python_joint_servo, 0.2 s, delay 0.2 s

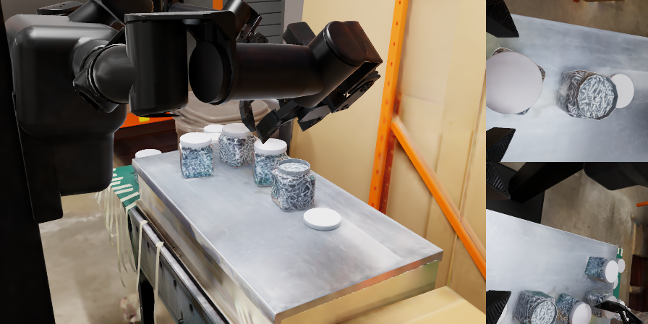R joints -46 -107 45 -112 -56 -6 85, 293 -323 446, -11 68 -72, 99 17 0, 103. L joints -102 32 -96 -96 55 52 -45, 487 8 311, 0 -42 -91, -100 0 1, 103. Camera -245 -1157 813, 44 81 -39, 88 -48 0
right.servo_j([-0.800, -1.874, 0.782, -1.953, -0.970, -0.112, 1.490])
right.gripper.move(0.103)
left.servo_j([-1.773, 0.562, -1.683, -1.675, 0.952, 0.900, -0.789])
left.gripper.move(0.103)

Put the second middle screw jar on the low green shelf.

left.servo_j([-1.765, 0.550, -1.680, -1.666, 0.954, 0.899, -0.786])
